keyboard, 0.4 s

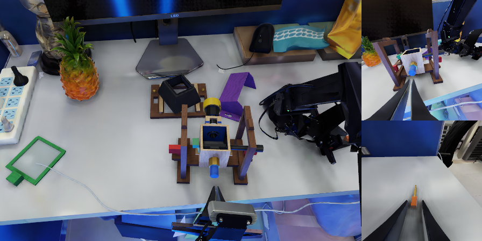R 415 599 396, 93 37 -2, -2 0 -100, 28. L 70 538 228, 3 0 100, 98 19 -3, 6. Camera 607, 0 80 61, 100 0 0

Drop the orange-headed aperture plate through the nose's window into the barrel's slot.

R> d1 x28 L> x1
